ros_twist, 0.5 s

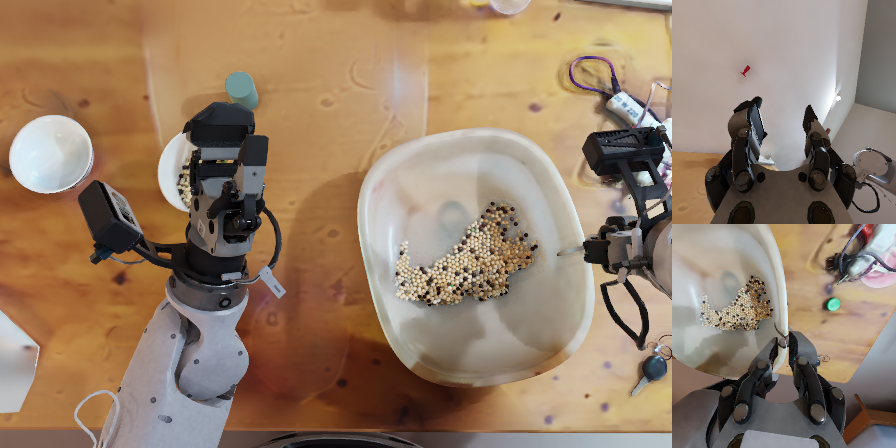R 417 -286 143, 26 9 -96, 16 -99 -5, 14. L 471 95 339, 72 -24 65, -66 -51 55, 51. Camera 279 -4 855, 21 2 -98, 3 -100 -2

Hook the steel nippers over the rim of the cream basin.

right_twist: {linear: {x: -0.003, y: 0.012, z: -0.021}, angular: {x: -0.03, y: 0.00, z: -0.01}}
right_gripper: {position: 0.000}
left_twist: {linear: {x: 0.000, y: 0.000, z: 0.000}, angular: {x: 0.00, y: 0.00, z: 0.00}}
left_gripper: {position: 0.052}
